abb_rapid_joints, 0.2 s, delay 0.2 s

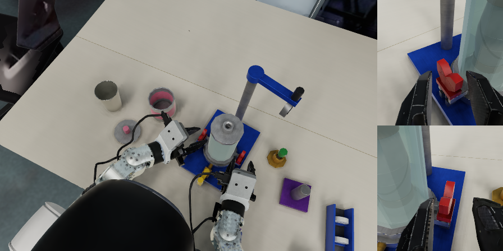R joints -9 -16 29 -23 19 23 -25, 313 -52 60, 94 23 -24, 24 -97 0, 34. L joints -9 15 -6 -23 -5 30 -20, 321 70 58, 83 -50 -26, -52 -86 1, 31. Camera 92 -37 697, 34 21 -92, 52 -85 0
T_ROB_R: MoveAbsJ [-9.2,-15.6,29.3,-22.6,18.7,23.1,-24.6], vmax, fine, tool0;
T_ROB_R: g_MoveTo 33.6;
T_ROB_L: MoveAbsJ [-9.4,14.6,-6.5,-22.8,-5.1,29.6,-19.9], vmax, fine, tool0;
T_ROB_L: g_MoveTo 31.0;

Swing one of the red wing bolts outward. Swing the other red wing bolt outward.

T_ROB_R: MoveAbsJ [-7.7,-19.0,25.6,-23.1,21.6,21.8,-20.8], vmax, fine, tool0;
T_ROB_R: g_MoveTo 33.5;
T_ROB_L: MoveAbsJ [-8.7,16.4,-3.0,-21.9,-6.7,27.9,-22.4], vmax, fine, tool0;
T_ROB_L: g_MoveTo 30.2;
